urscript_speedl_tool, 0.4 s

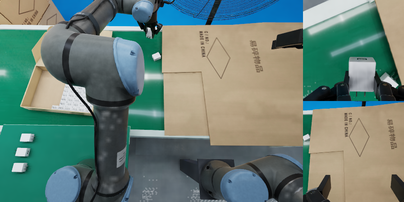R 353 337 255, 2 88 48, 100 1 -4, 87. L -14 726 631, 0 100 -1, 92 -1 -39, 34. Camera 760, -1 95 31, 100 1 0

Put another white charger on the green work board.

speedl(in_tool([0.000, 0.000, 0.000, 0.00, 0.00, 0.00]), a=5) # right
rq_move(0) # right
speedl(in_tool([-0.282, -0.071, -0.060, 0.01, 0.01, 0.38]), a=5) # left
rq_move(254) # left
